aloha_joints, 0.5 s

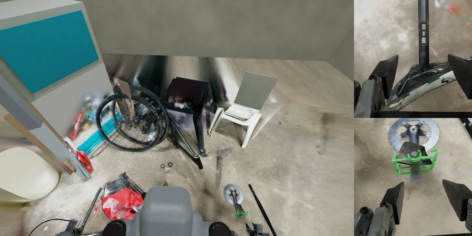R joints -145 32 49 85 64 23 -15, 138 -594 178, 69 0 -73, 1 -100 1, 50. L joints 141 -45 -67 -93 -32 17 12, 90 672 176, 35 26 -90, -11 -94 -32, 61. Camera -83 -20 1555, 68 0 -73, 2 -100 3
[2.457, -0.780, -1.165, -1.628, -0.555, 0.288, 0.210, 0.60, -2.536, 0.553, 0.859, 1.485, 1.122, 0.403, -0.268, 0.50]

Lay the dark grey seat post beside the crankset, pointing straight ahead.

[2.329, -0.769, -1.005, -1.486, -0.497, 0.244, 0.165, 0.59, -2.536, 0.553, 0.859, 1.485, 1.122, 0.403, -0.268, 0.50]
